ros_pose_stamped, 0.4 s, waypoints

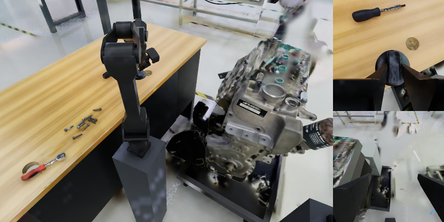R 354 -315 276, 75 -1 -66, -3 -100 -1, 86. L 295 489 97, 33 36 -87, 85 -51 12, 21. Camera -325 40 618, 62 31 -72, 43 -90 -1
right_pose: {position: {x: 0.3540, y: -0.3153, z: 0.2762}, orientation: {x: -0.911, y: 0.014, z: -0.413, w: 0.001}}
right_gripper: {position: 0.0860}
left_pose: {position: {x: 0.2953, y: 0.4886, z: 0.0966}, orientation: {x: -0.834, y: -0.492, z: -0.240, w: 0.072}}
left_gripper: {position: 0.0210}

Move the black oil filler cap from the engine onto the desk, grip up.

right_pose: {position: {x: 0.3541, y: -0.3153, z: 0.2765}, orientation: {x: -0.910, y: 0.014, z: -0.413, w: 0.001}}
left_pose: {position: {x: 0.2455, y: 0.5236, z: 0.0714}, orientation: {x: -0.806, y: -0.538, z: -0.232, w: 0.085}}
left_gripper: {position: 0.0000}
